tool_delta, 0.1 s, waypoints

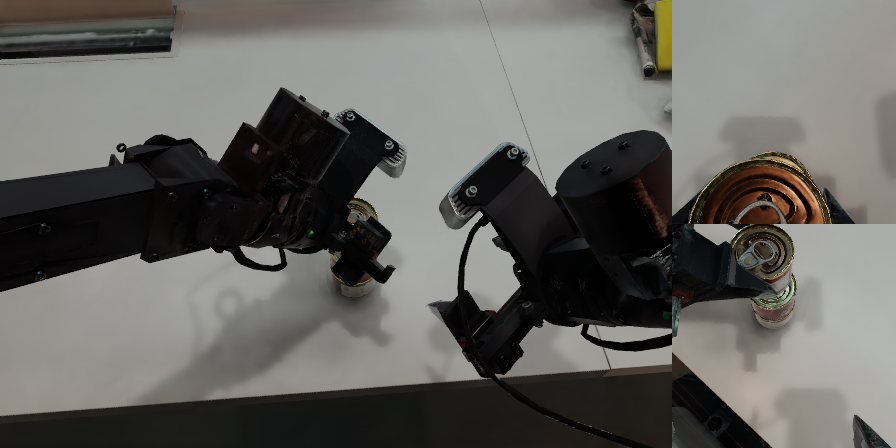R 117 434 241, -46 77 45, 70 0 71, 87. L 16 494 335, 45 77 44, 69 1 -72, 52. Camera 609, 0 83 56, 100 0 0

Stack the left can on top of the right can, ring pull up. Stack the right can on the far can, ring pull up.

R496501500500497500499 L499501510500500500488
